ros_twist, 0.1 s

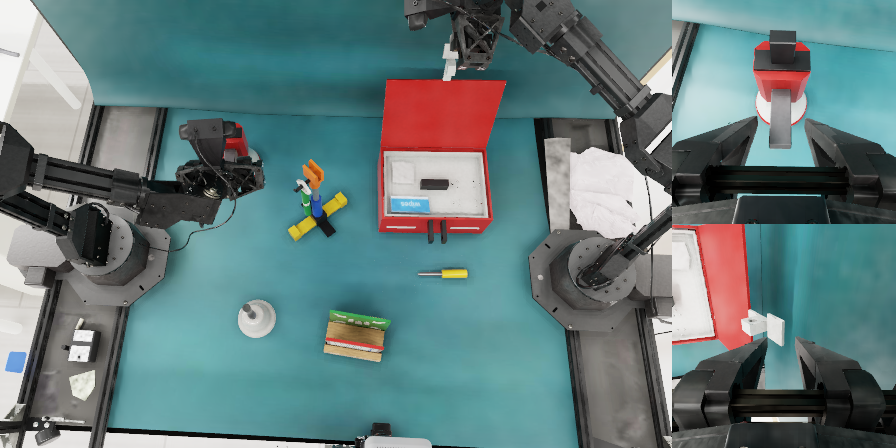R 327 -164 329, 30 9 -95, 95 4 31, 27. L 165 241 140, 70 8 -71, 12 -99 1, 41. Camera -254 9 988, 34 2 -94, 5 -100 0

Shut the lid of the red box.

right_twist: {linear: {x: 0.004, y: 0.005, z: -0.073}, angular: {x: -0.05, y: 0.00, z: -0.06}}
right_gripper: {position: 0.027}
left_twist: {linear: {x: 0.000, y: 0.000, z: 0.000}, angular: {x: 0.00, y: 0.00, z: 0.00}}
left_gripper: {position: 0.042}
